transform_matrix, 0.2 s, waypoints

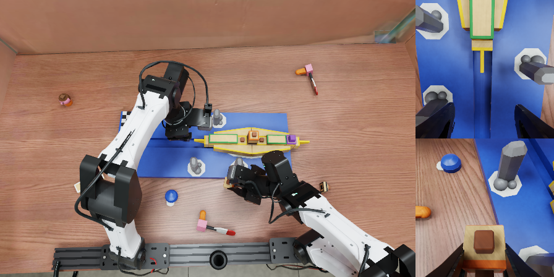R 194 -48 90, 23 71 -66, 96 -27 4, 31. L 351 85 143, -2 -23 -97, -100 6 0, 57. Camera 32 32 909, 36 -1 -93, -4 -100 0
right matrix: 0.151 0.962 0.228 0.194 0.646 -0.271 0.714 -0.048 0.748 0.039 -0.662 0.090; gripper: 0.031
left matrix: -0.053 -0.998 -0.017 0.351 -0.971 0.056 -0.233 0.085 0.234 0.004 -0.972 0.143; gripper: 0.057

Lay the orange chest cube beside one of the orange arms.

right matrix: 0.157 0.964 0.214 0.176 0.526 -0.265 0.808 0.003 0.836 -0.014 -0.548 0.070; gripper: 0.017
left matrix: -0.050 -0.999 -0.018 0.351 -0.973 0.053 -0.226 0.085 0.227 0.006 -0.974 0.142
